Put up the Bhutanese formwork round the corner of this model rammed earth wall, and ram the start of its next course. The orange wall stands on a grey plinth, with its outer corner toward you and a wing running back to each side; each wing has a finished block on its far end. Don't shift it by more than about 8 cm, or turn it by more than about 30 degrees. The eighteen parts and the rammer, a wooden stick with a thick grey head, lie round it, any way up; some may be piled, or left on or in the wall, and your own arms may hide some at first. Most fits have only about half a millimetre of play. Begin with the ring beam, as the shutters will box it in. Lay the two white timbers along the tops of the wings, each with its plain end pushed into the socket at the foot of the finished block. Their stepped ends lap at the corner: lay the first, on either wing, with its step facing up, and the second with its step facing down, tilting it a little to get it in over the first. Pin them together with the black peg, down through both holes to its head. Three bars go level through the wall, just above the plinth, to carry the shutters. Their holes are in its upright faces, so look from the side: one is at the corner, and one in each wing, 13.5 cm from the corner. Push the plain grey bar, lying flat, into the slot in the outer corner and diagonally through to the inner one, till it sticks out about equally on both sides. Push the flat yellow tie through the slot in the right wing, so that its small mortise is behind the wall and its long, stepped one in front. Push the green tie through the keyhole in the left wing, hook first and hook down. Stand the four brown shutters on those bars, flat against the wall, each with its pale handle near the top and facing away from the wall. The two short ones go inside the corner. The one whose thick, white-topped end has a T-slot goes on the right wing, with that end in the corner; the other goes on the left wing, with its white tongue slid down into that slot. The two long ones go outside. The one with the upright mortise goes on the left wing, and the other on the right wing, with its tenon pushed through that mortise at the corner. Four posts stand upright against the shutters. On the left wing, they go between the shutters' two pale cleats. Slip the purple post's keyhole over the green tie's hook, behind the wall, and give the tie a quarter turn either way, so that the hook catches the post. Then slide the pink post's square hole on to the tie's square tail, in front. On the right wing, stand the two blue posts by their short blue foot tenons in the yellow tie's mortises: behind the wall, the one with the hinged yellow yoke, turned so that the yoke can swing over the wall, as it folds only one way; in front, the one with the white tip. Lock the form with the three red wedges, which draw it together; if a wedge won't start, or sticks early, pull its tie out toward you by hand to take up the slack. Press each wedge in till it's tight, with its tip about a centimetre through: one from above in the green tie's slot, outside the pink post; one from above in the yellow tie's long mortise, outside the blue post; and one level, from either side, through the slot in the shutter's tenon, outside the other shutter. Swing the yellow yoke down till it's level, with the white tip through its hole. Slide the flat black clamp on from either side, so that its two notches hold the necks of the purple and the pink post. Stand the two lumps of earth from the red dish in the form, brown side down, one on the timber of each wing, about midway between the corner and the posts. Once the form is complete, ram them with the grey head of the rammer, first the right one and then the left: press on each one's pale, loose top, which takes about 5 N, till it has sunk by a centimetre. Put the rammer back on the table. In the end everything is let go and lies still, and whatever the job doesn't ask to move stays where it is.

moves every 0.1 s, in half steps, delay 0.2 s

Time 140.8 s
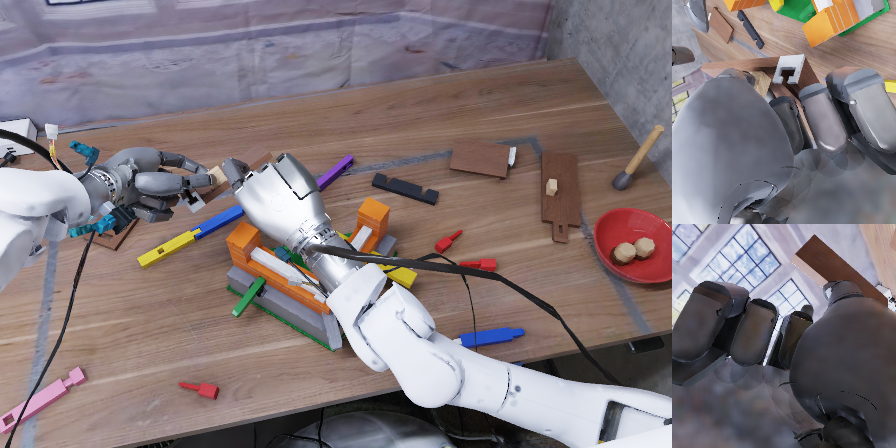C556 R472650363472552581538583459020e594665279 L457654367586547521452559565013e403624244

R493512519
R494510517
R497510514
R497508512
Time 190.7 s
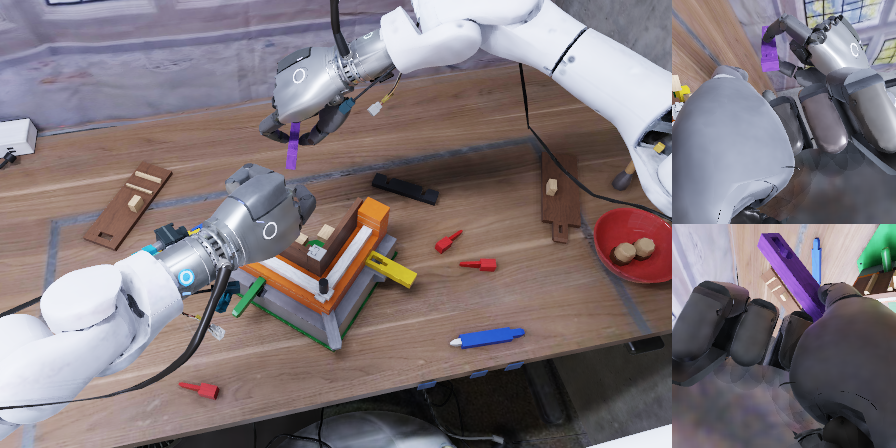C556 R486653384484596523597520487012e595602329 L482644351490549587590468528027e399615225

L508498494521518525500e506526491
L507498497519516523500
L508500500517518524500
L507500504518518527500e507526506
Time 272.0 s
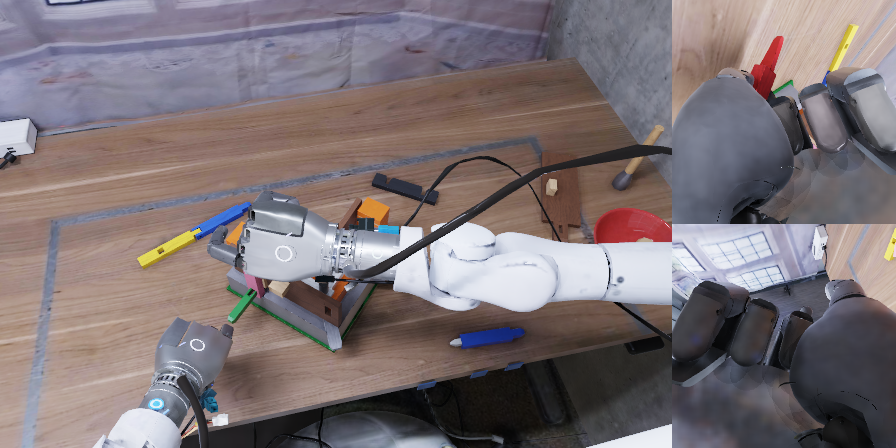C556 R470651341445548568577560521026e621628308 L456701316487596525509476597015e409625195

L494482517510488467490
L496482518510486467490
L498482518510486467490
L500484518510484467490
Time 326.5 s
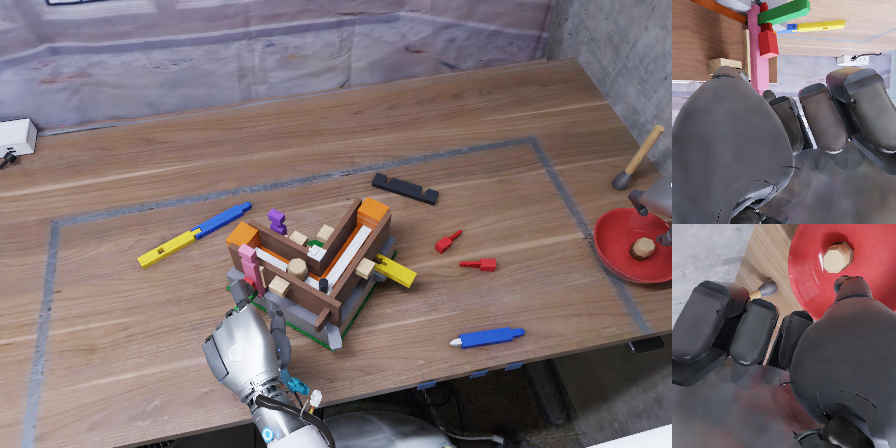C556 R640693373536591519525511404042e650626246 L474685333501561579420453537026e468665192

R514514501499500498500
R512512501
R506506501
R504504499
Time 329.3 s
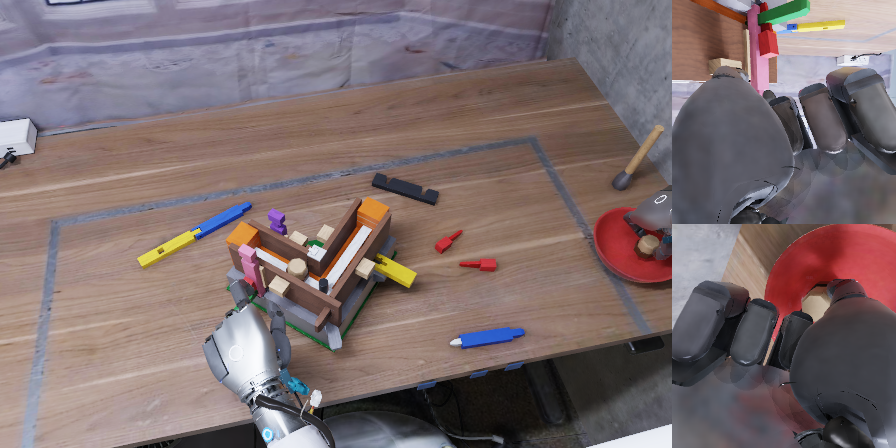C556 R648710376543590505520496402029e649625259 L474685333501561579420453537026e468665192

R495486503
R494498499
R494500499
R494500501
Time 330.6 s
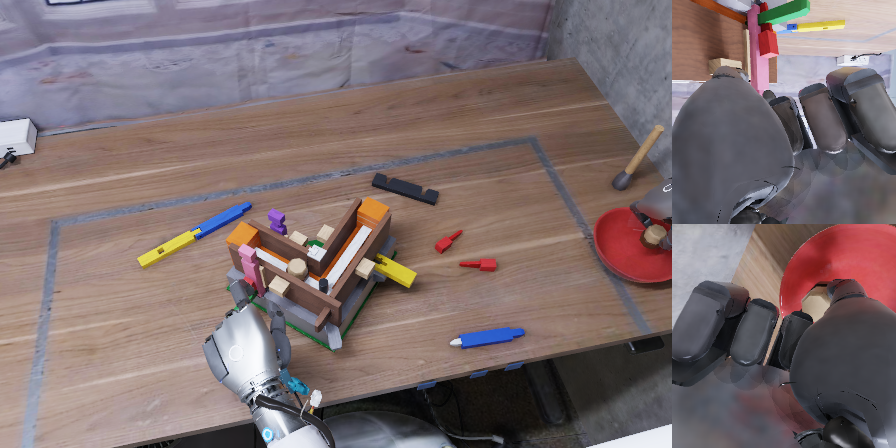C556 R647704376542591506521496402029e650623257 L474685333501561579420453537026e468665192

R436474491510476509490
R449480490508480508490
R449482490506480508490
R441480490508476508490
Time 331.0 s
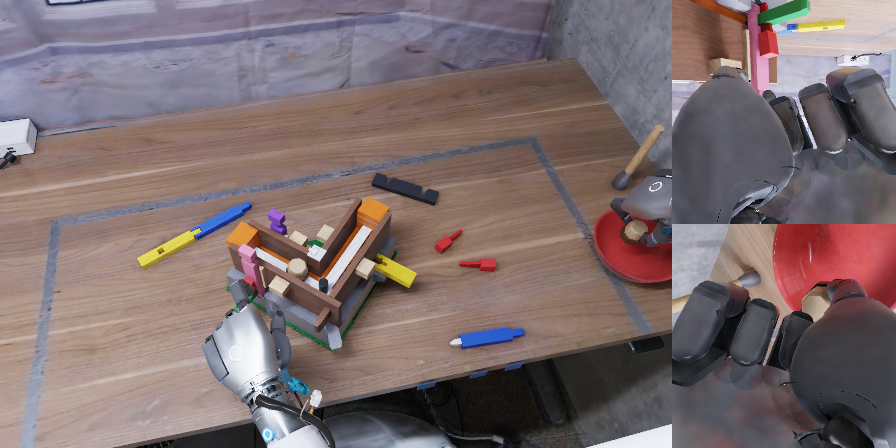C556 R635699375535592517536504407029e651623253 L474685333501561579420453537026e468665192

R445482491508478508490
R447484490506478508490
R439482490508474508490
R448484492507478506490
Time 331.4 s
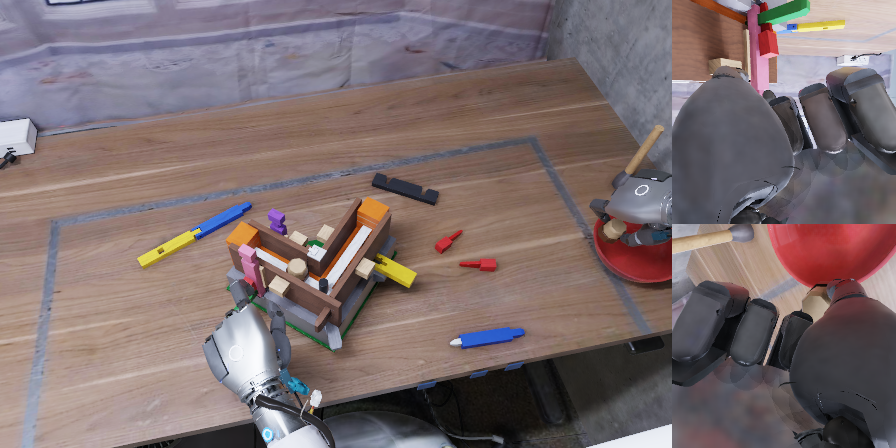C556 R623695373526593527549511414029e651623251 L474685333501561579420453537026e468665192

R448486492507478506490
R440482492508472508490
R448486492507476506490
R452488493505478505490
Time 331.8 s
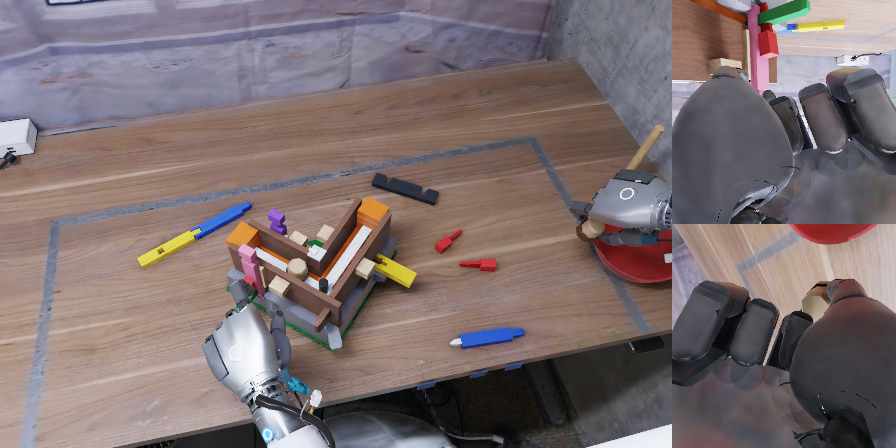C556 R611691371515592536563519425029e651623251 L474685333501561579420453537026e468665192

R443486491507472506490
R454488493505478503490
R456490494505478503490
R442488493507470506490
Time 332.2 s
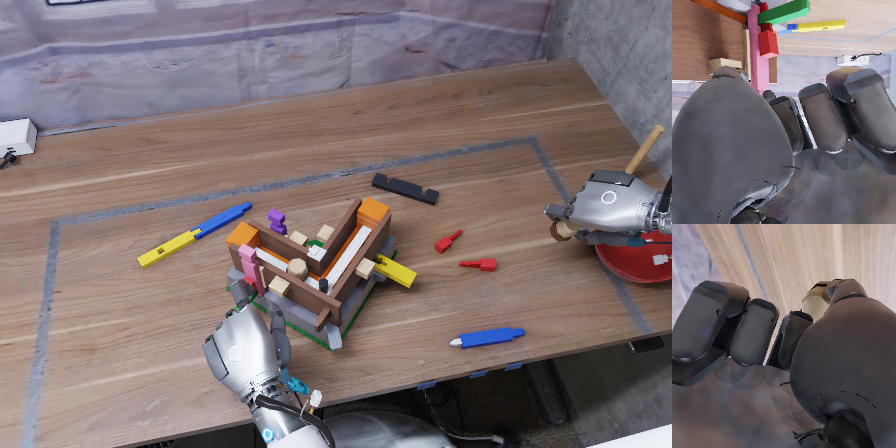C556 R599688369503591542574526438029e651622253 L474685333501561579420453537026e468665192

R456492496505478505490
R458492496505478503490
R446490494507472504490
R458490494504478501490e492508527
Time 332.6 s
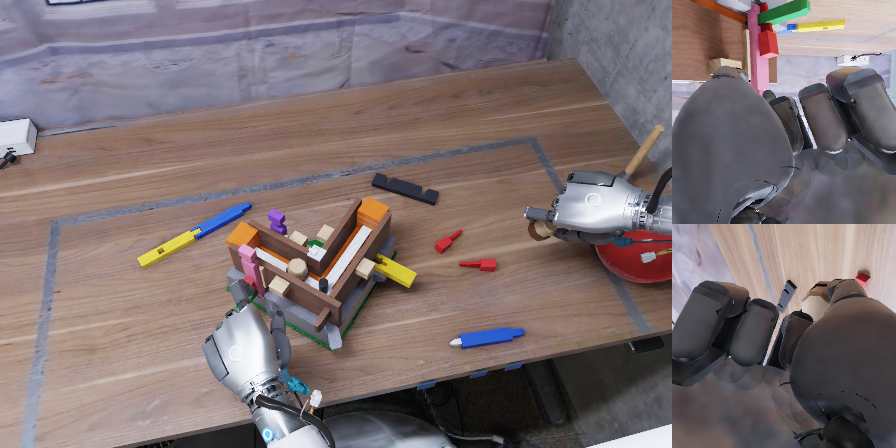C556 R589685368492589546582532453029e651620258 L474685333501561579420453537026e468665192

R458492494504478499490e491510531
R441486497507472504490
R455488498506476501490
R459494499504478499490
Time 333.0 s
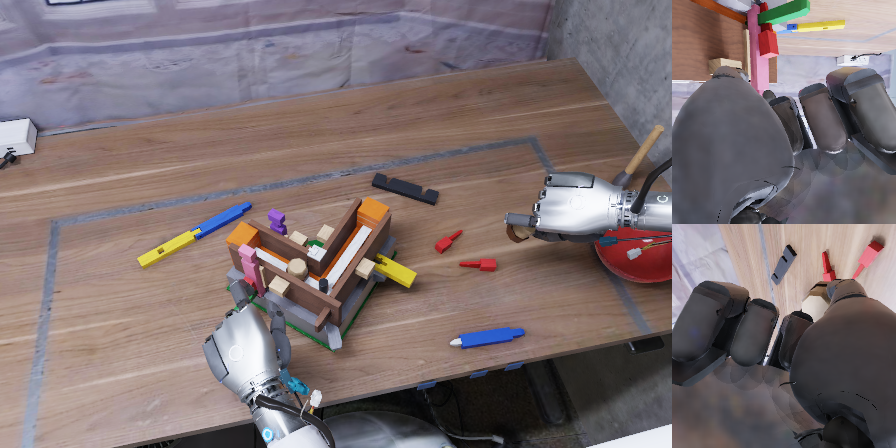C556 R578683366481586547589535471029e650620264 L474685333501561579420453537026e468665192

R446490495506472499490e483512547
R458492496504478499490e482530535
R449486500504476499490
R437482498507470497490
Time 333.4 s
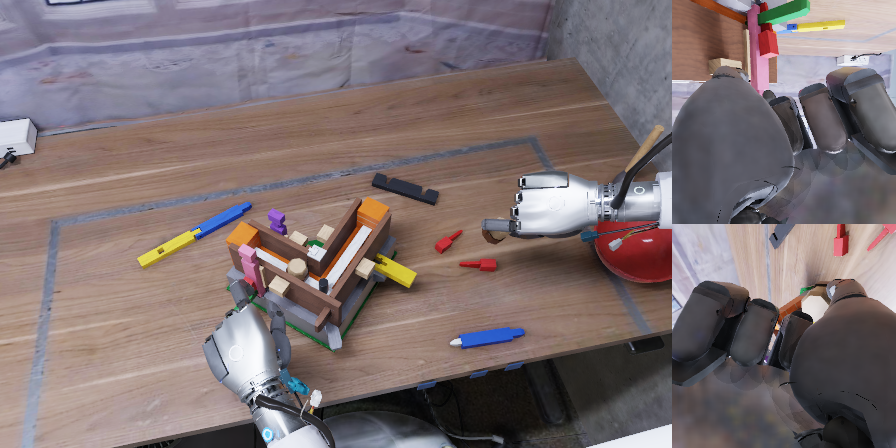C556 R568681364473585545592536488029e648619272 L474685333501561579420453537026e468665192

R453488499505478497490e478516542
R451488497505476497490e473524543
R436484493507470496490
R449484498505478497490
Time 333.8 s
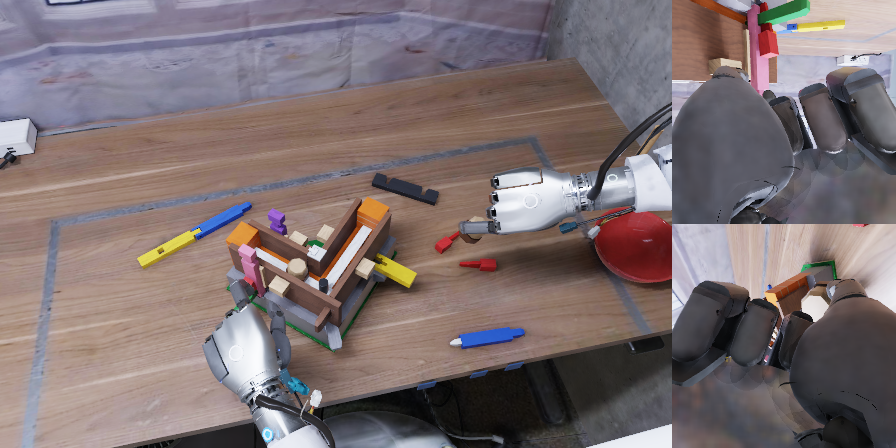C556 R558679363466584543594535506029e644622281 L474685333501561579420453537026e468665192

R446486495505476495490
R437490496506470491490
R445486497505476495490
R445484497504478493490
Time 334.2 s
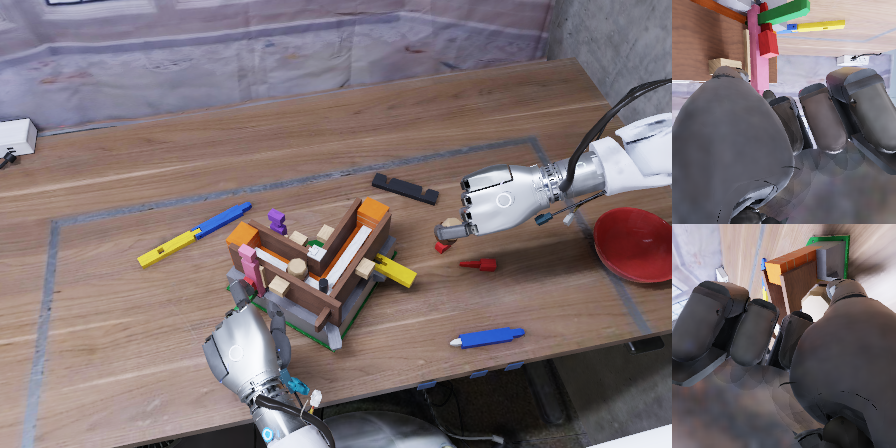C556 R547677361462584539592531524029e638624291 L474685333501561579420453537026e468665192

R440490494505474487490e460474567
R444488495504478491490e468468556
R447492498505480489490
R438494494504476484490
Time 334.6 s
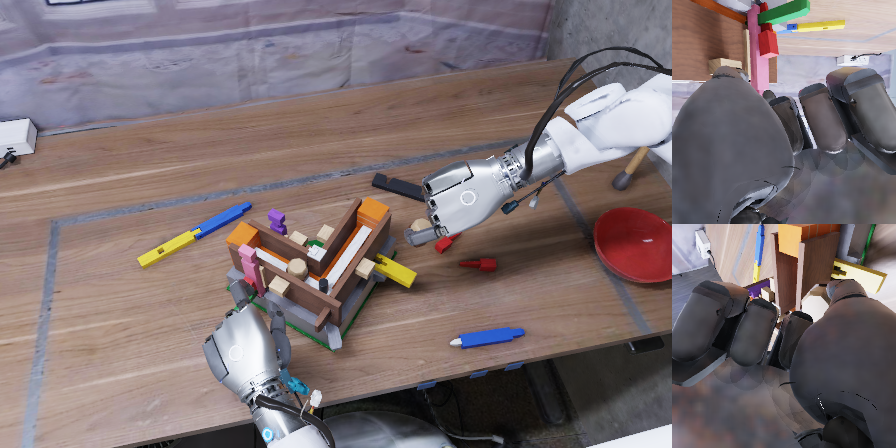C556 R535675359460585534588525541029e630623303 L474685333501561579420453537026e468665192

R444492493503478486490
R443492497506480485490e448458556
R441498498507480481490e439448560
R446496495506482485490
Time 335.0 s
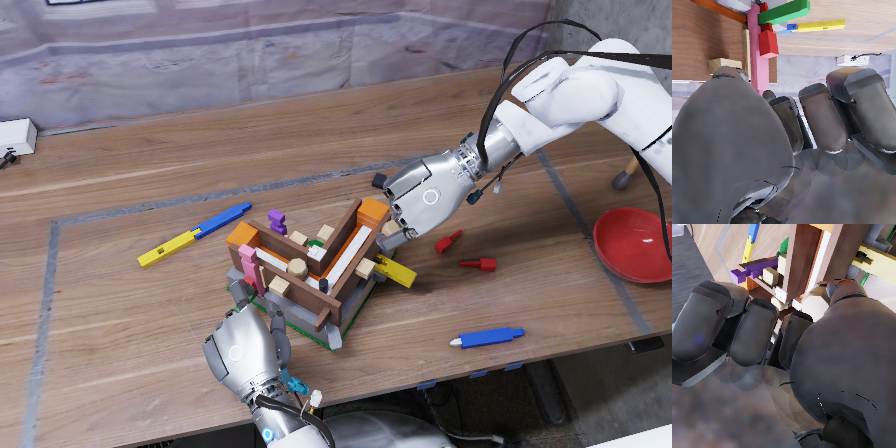C556 R523674358463588531582515555029e619619314 L474685333501561579420453537026e468665192

R457502498504488484490
R465506500504490484490
R463504500503490486490e454456530
R473504502502494490490e465452525
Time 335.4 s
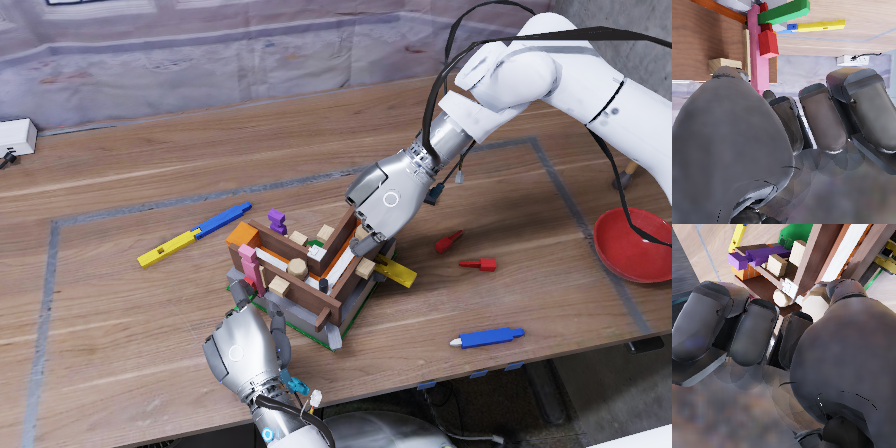C556 R513674356469590530576505564029e608612323 L474685333501561579420453537026e468665192

R490504506502498492490
R495508505501498494490
R493510503501498494490
R491512502e488472509
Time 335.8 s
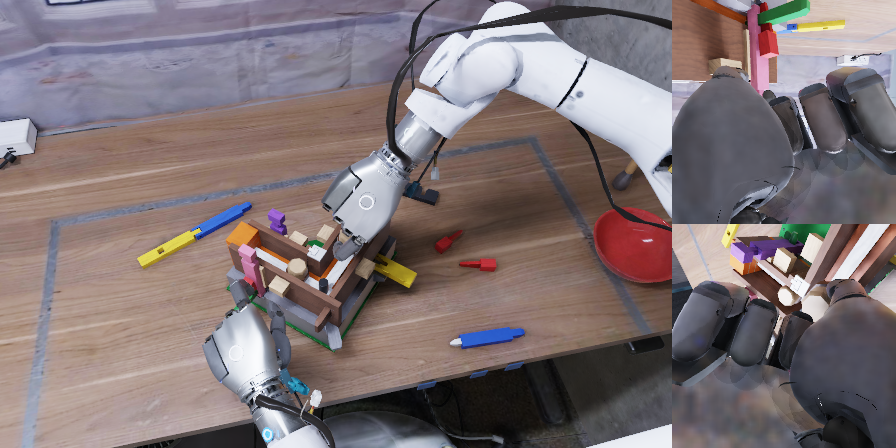C556 R508675356473592529573500568029e601606327 L474685333501561579420453537026e468665192

R493512503501498496490e489468510
R498512508501498494490
R495512505501498494490
R495508503
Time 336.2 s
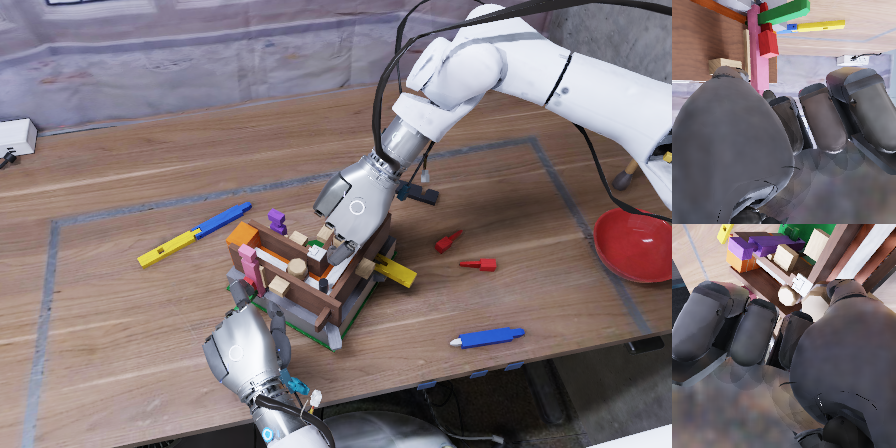C556 R505677355475592529572498569029e598603328 L474685333501561579420453537026e468665192

R501504504e497482503
R503502507e501480502
R506500510
R506502508
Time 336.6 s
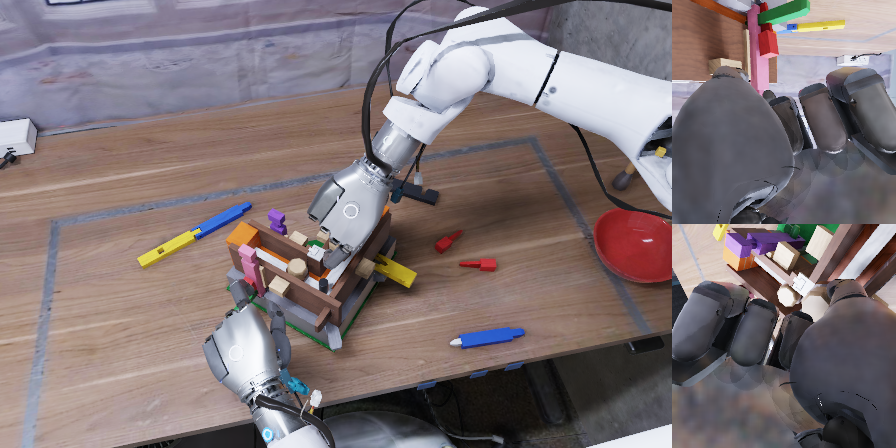C556 R504678354476593529571497570029e596601329 L474685333501561579420453537026e468665192

R505500505
R503502505
R501502502
hold
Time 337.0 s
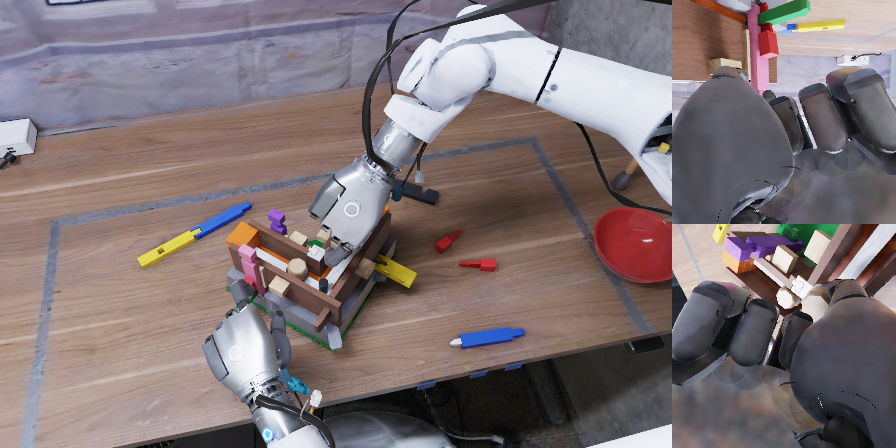C556 R504678355476593529571496570029e596600329 L474685333501561579420453537026e468665192

hold
hold
R500518500500502498490
R500534500
R499538496499502498490
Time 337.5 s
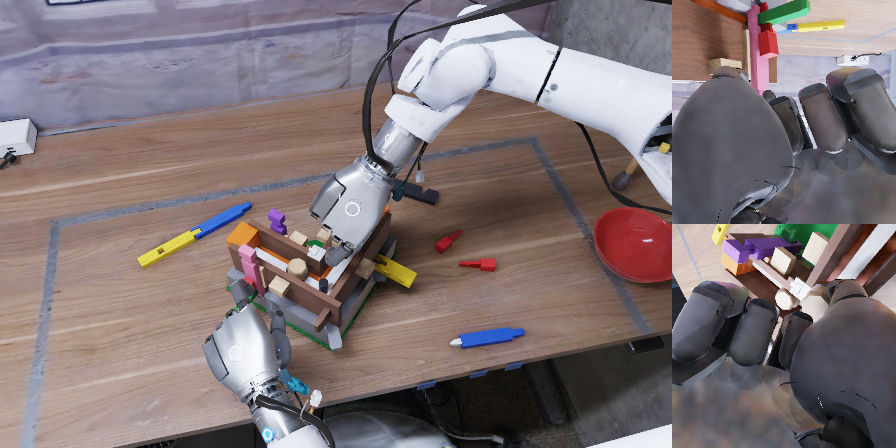C556 R505679356477593530572495570029e596600329 L474685333501561579420453537026e468665192

R500534498
R499526498e496492501
R500524498e498488501
R506520501
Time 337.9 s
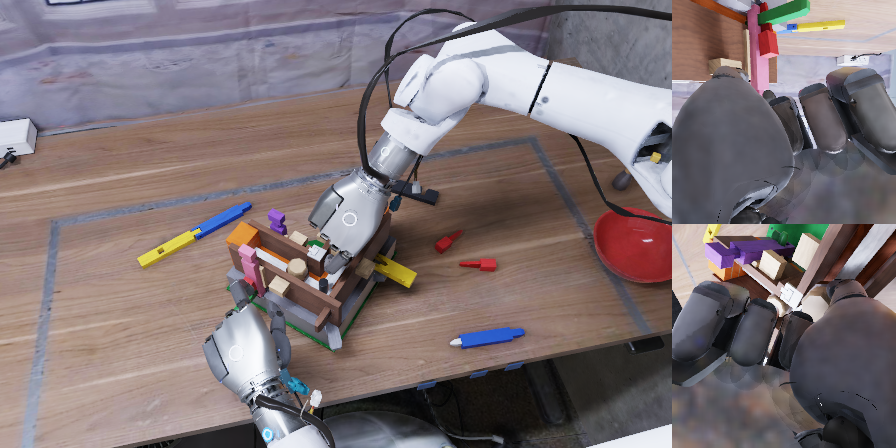C556 R504685355478593530572495569029e595603329 L474685333501561579420453537026e468665192

R503518503
R502510500
R500512498
R500514500
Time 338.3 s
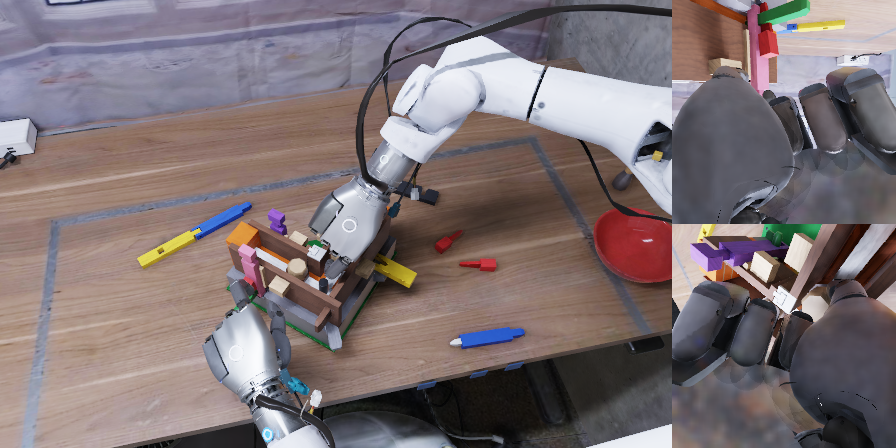C556 R505688356478593530572495569029e595602329 L474685333501561579420453537026e468665192

R500516500
R500510498
R500504498e500492502
Re500490502
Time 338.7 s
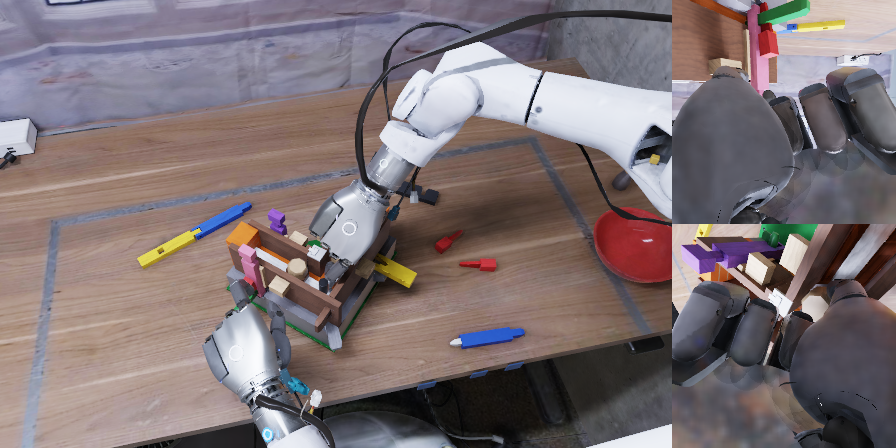C556 R505690356478593530573495569029e595602329 L474685333501561579420453537026e468665192

hold
hold
hold
hold
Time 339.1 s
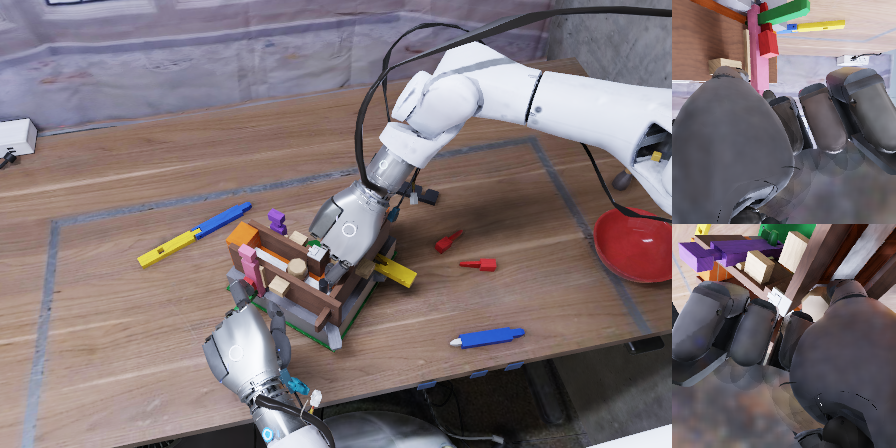C556 R504690356478593530572495569029e595601329 L474685333501561579420453537026e468665192

R500502500500500500508
R498502500
R498500500500500500514
R499500498500500500508
R500500498
hold
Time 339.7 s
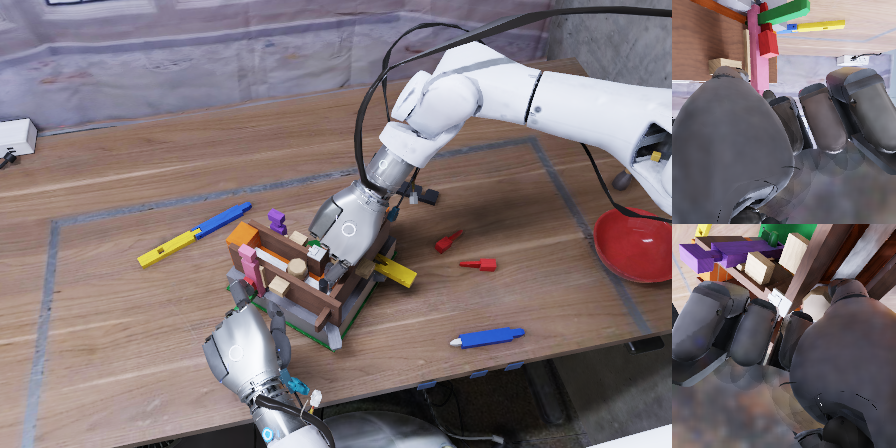C556 R504690356478593530573495569032e595601329 L474685333501561579420453537026e468665192

hold
R498498500500500500507
R498496500500500500507
R500486498
R503476497
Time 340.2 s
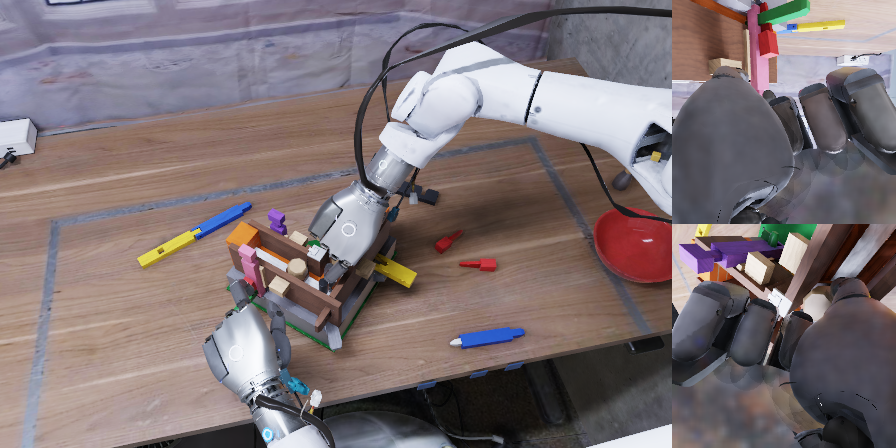C556 R504690356478593530573495569036e595601329 L474685333501561579420453537026e468665192

R503464497
R505458495
R505454495
R505456495e510462500
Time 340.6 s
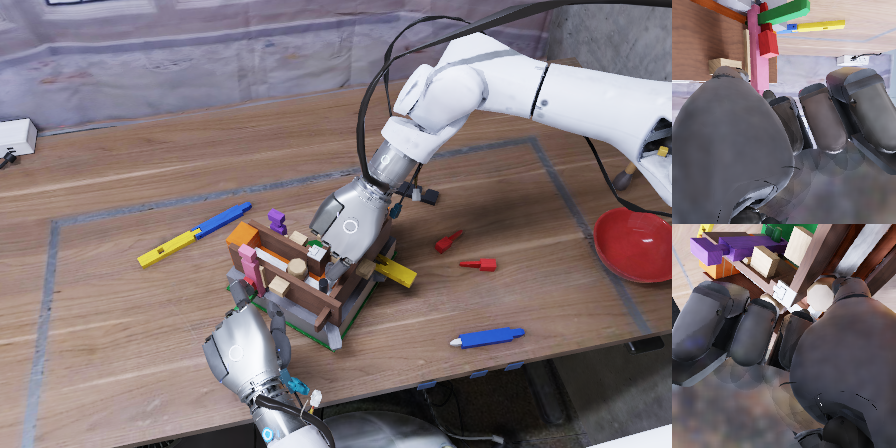C556 R505686354479593530573495569037e596599329 L474685333501561579420453537026e468665192

R502472499e506470501
R503490505
hold
hold
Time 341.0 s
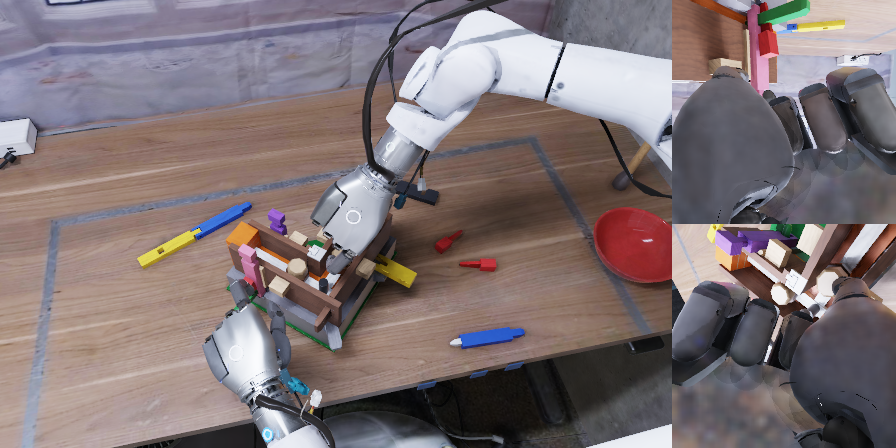C556 R506679353478593530573495569037e598594330 L474685333501561579420453537026e468665192

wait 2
R503474513500502502500
R505448522497504503500
R489440514493512513494
R470444495489520520494
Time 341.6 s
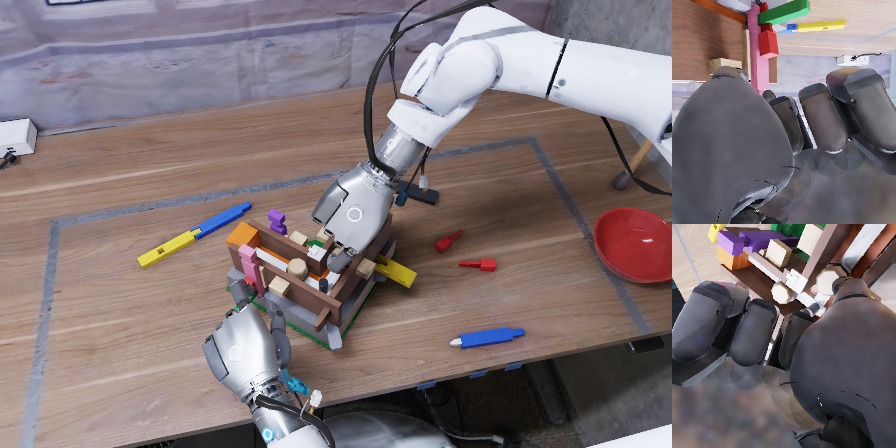C556 R506677354478593529573496569037e599594329 L474685333501561579420453537026e468665192

R463466475486526523500
R458482461486526523500e552526481
R461498456487528522500e555532476
R465504455490530518500
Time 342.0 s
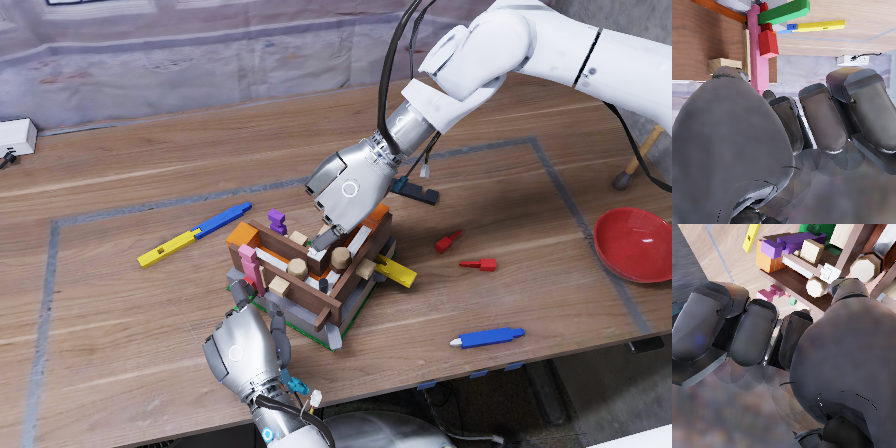C556 R500667352469591526582511556035e605595327 L474685333501561579420453537026e468665192

R474510455490534516500
R476510455492534515500
R485514459493534511500
R487514460494534509500
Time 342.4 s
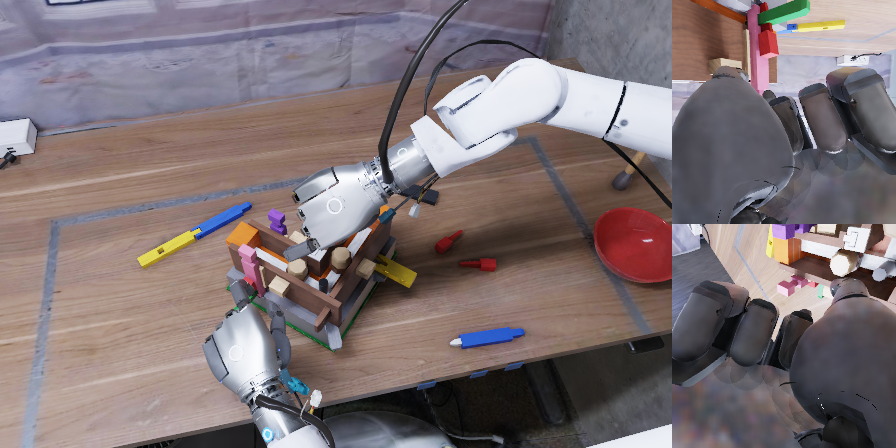C556 R493667346464589529590526534035e616601321 L474685333501561579420453537026e468665192

R496516464494536507500
R502516464497536505500
R510518467498536501500
R513518470496536501500
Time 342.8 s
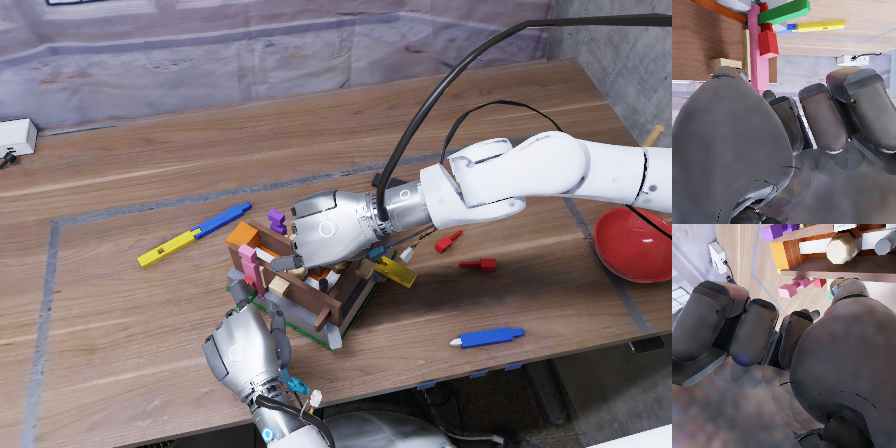C556 R491670341468587536595532508035e625607314 L474685333501561579420453537026e468665192

R522518474496536499500
R528518478496536499500
R535516482496536499500
R542516485496538499500
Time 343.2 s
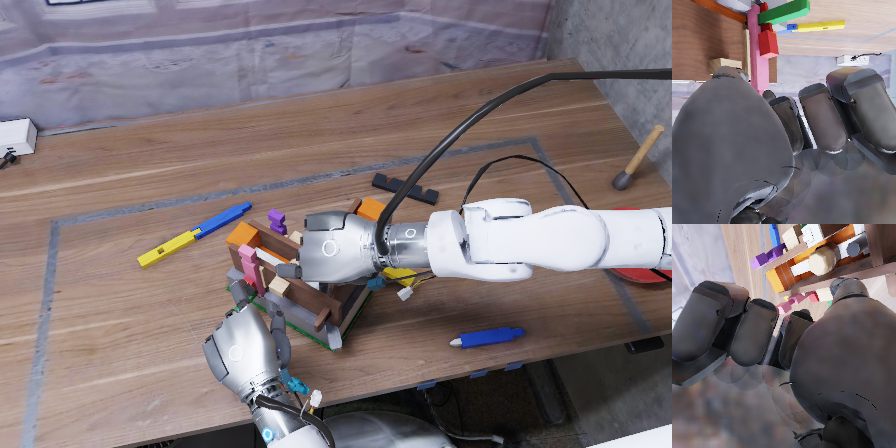C556 R495673338479588543593532482035e630613308 L474685333501561579420453537026e468665192

R550514489494538499500
R552514490492536500500
R558512497492536500500e514528468
R562514498492536500500e514526468
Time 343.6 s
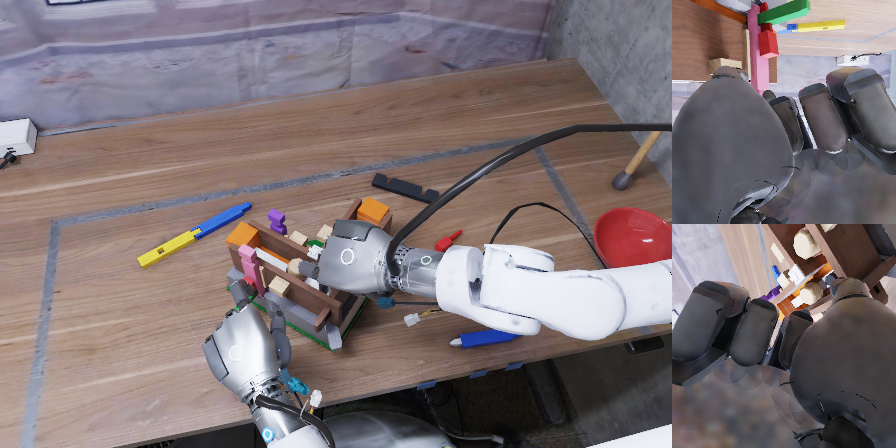C556 R504675338492589545584530456035e633618303 L474685333501561579420453537026e468665192

R566512501491536502500
R570514500489536502500
R544512498492522500500
R540512495491520502500
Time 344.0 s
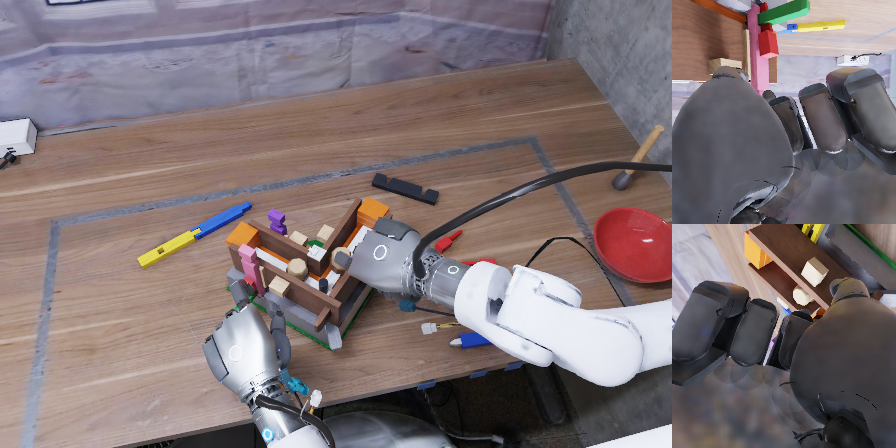C556 R517677339503591541569528433035e635621297 L474685333501561579420453537026e468665192

R557512501489528504500
R548512499491522502500
R546514498491520502500
R558518497487526501500
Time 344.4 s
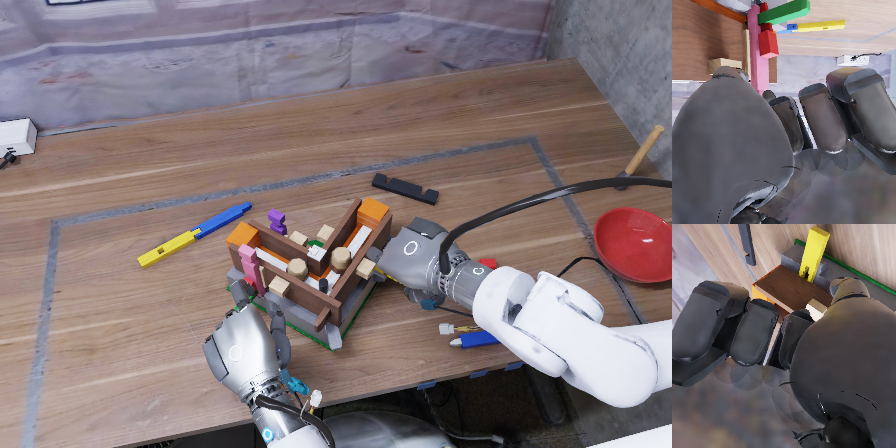C556 R528679340509594534556524421035e638622294 L474685333501561579420453537026e468665192

R550518497490522500500
R545518494489520502500
R557524493487526503500
R549522493487522501500
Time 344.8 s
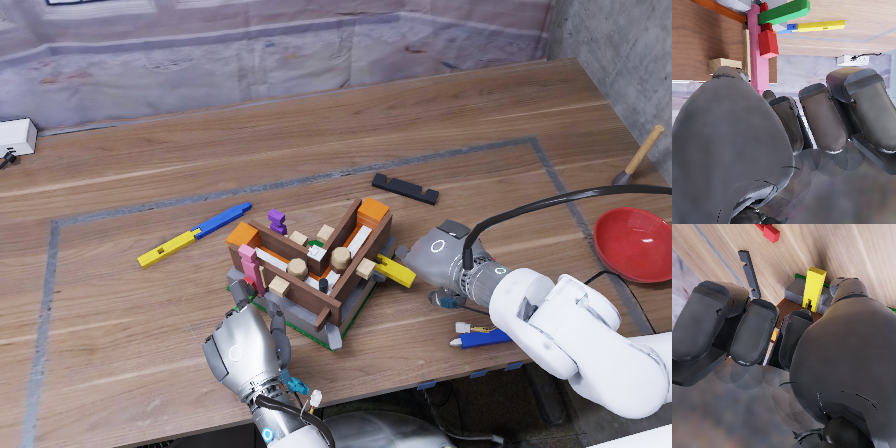C556 R537682340512596526543519411035e640621291 L474685333501561579420453537026e468665192

R546526488487520503500
R552532488485524503500e514498475
R548530489487520501500e511502478
R534532487491516502500
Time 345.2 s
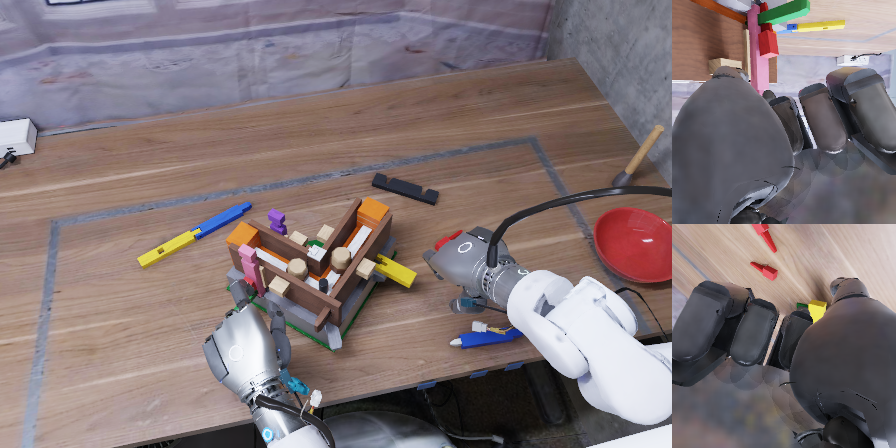C556 R548687338514598515527511404035e642620289 L474685333501561579420453537026e468665192

R530536486491514502500
R526538484492512500500
R524532487494510499500
R514520491496506499500
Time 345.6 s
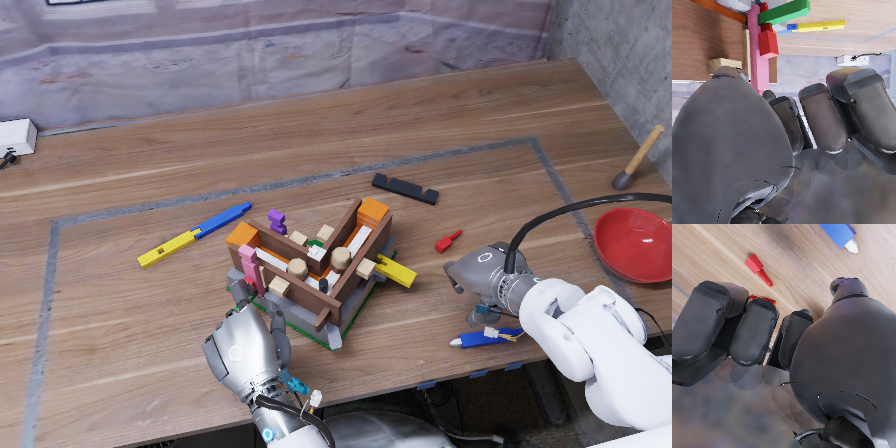C556 R554693335513599507516505401035e643620285 L474685333501561579420453537026e468665192

R506518493
R503518495498502501500
R504520493
R506518493498502500500e500520484
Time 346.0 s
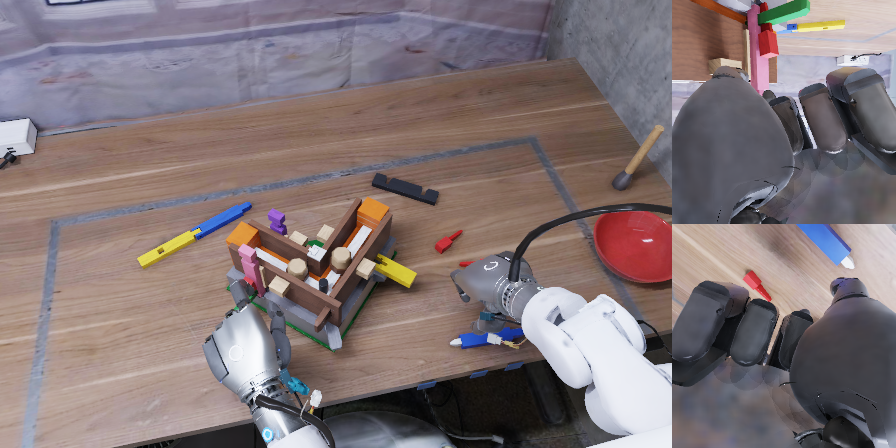C556 R556697334513599504512502401035e643621284 L474685333501561579420453537026e468665192

R506518493e498522481
R504516493498502500500
R503514495
R502508499
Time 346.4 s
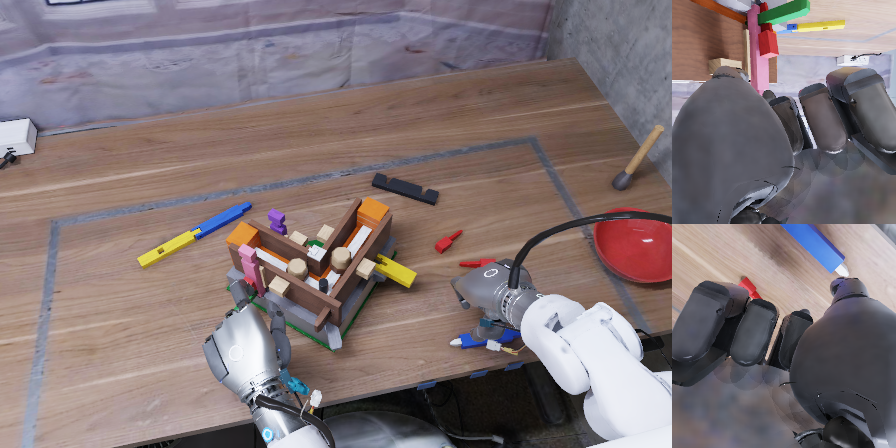C556 R557700332513599503511501401035e643624282 L474685333501561579420453537026e468665192

R502504500
hold
hold
hold
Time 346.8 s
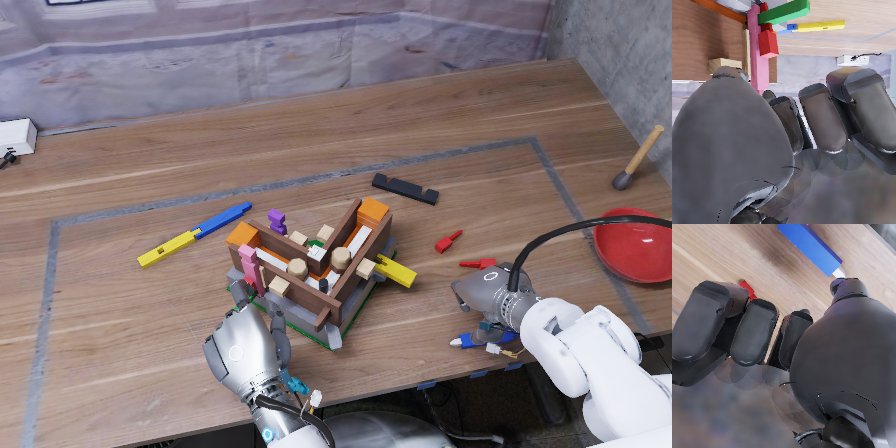C556 R557702332513599502511501401035e643625281 L474685333501561579420453537026e468665192

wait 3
R502526500
R504552501
R507570496
R507572496
R507558496
R507544496e497524479
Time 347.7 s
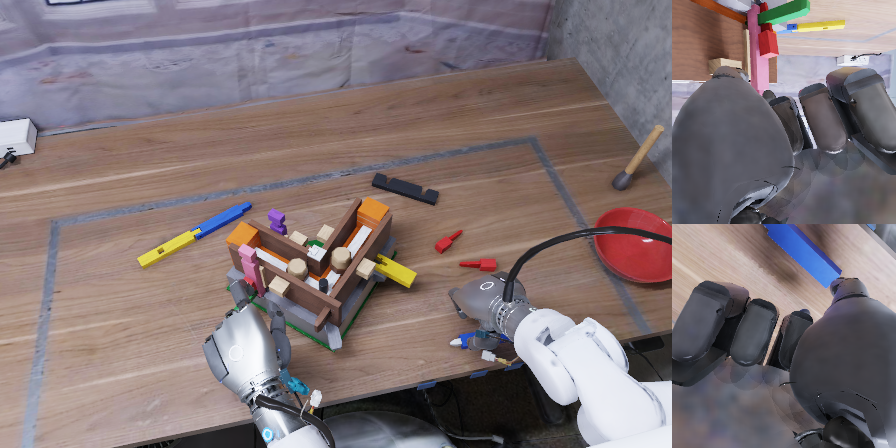C556 R558711333513599503511502401035e642628280 L474685333501561579420453537026e468665192

R504534499e497524477
R504532501
R500520500500502500489
R498510500498500500489
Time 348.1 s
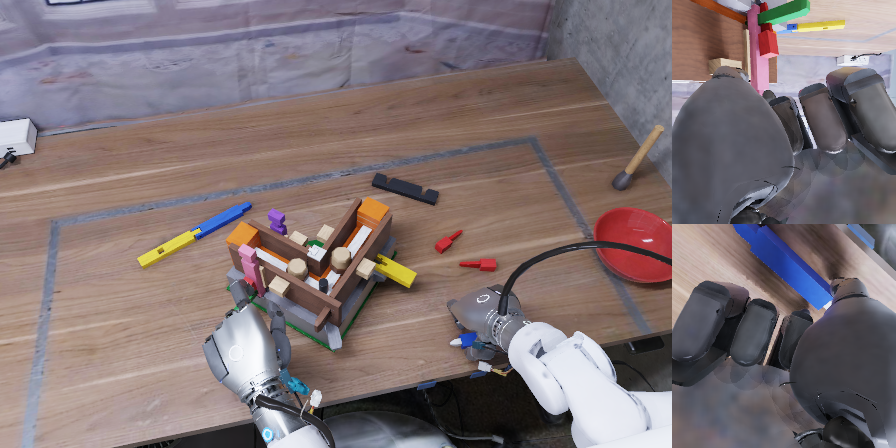C556 R559720332513599502511501401034e642632276 L474685333501561579420453537026e468665192

R499504498498500500475
R501502496500500500479
R501480496500500500483
R501456496498500500484e508488494
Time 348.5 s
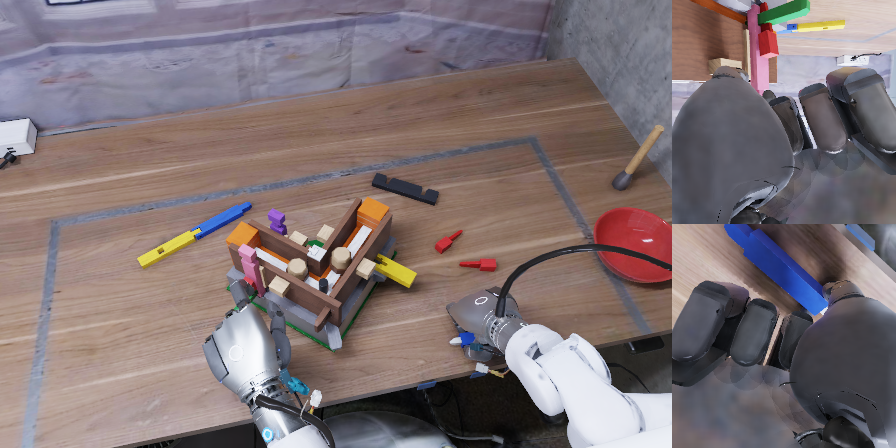C556 R558722332513599502511501401020e641633276 L474685333501561579420453537026e468665192

R496438501502498500484e510484494
R495436505
R496464501
R497484503
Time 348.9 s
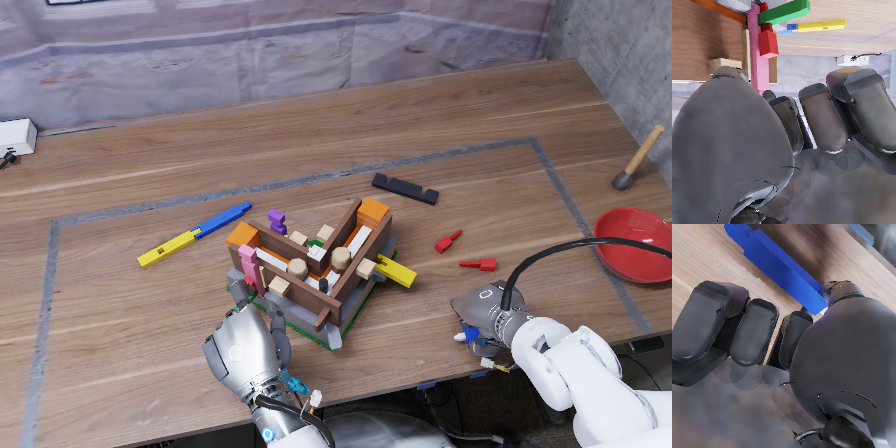C556 R559714332514599502511500401020e643631275 L474685333501561579420453537026e468665192

R498494500
R498496500
R498496500
R498496500
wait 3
